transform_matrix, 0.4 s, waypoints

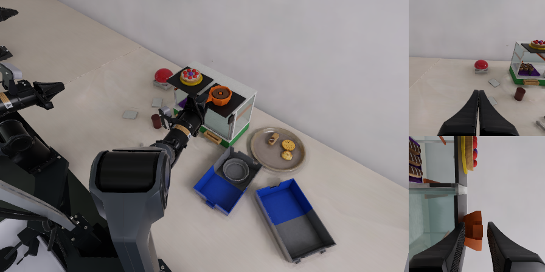R 437 -69 224, 97 24 0, 0 0 100, 30. L 180 313 242, 97 4 -23, 4 -100 -1, 0. Camera 44 -403 698, 48 40 -78, 65 -76 0
right matrix: -0.239 -0.004 0.971 0.437 0.971 0.004 0.239 -0.069 -0.005 1.000 0.003 0.224; gripper: 0.030
left matrix: 0.226 0.036 0.974 0.180 -0.001 -0.999 0.037 0.313 0.974 -0.010 -0.226 0.242; gripper: 0.000

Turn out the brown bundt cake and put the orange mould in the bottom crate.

right matrix: -0.241 -0.007 0.970 0.438 0.970 -0.003 0.241 -0.068 0.001 1.000 0.008 0.226; gripper: 0.025
left matrix: 0.225 0.037 0.974 0.180 0.000 -0.999 0.038 0.313 0.974 -0.009 -0.225 0.242
